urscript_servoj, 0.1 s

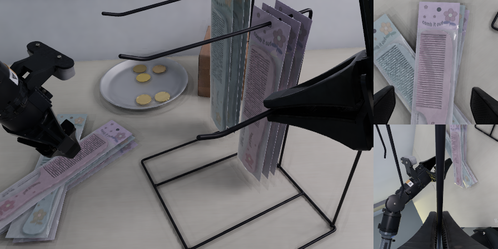R joints 7 51 -38 60 48 29, 197 -105 283, 43 78 -46, -43 -27 -86, 4. L joints -18 98 -58 -5 35 26, 353 185 95, 32 -14 -94, -61 -79 -10, 73. Camera 5 -34 450, 72 3 -69, 0 -100 -4
servoj([0.1245, 0.8833, -0.6625, 1.0555, 0.8383, 0.5015]) # right
rq_move(244) # right
servoj([-0.3177, 1.7095, -1.0048, -0.0857, 0.6057, 0.4475]) # left
rq_move(67) # left

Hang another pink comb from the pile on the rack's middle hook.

rq_move(255) # right
servoj([-0.2791, 1.7985, -1.1059, -0.1382, 0.7600, 0.5128]) # left
rq_move(66) # left
